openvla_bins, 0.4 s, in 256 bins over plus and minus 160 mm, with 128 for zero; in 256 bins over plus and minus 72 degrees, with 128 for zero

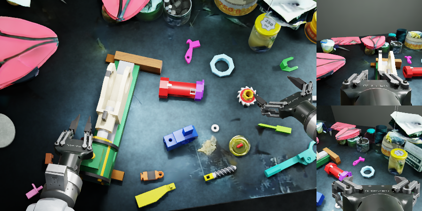R 288 -53 1166, -39 -50 77, 89 -43 17, 102. L -186 32 1137, 12 -72 69, 99 13 -4, 25. Camera 1278, 0 -31 -95

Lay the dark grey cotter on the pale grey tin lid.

128 128 128 128 128 128 255 141 139 126 125 129 132 59
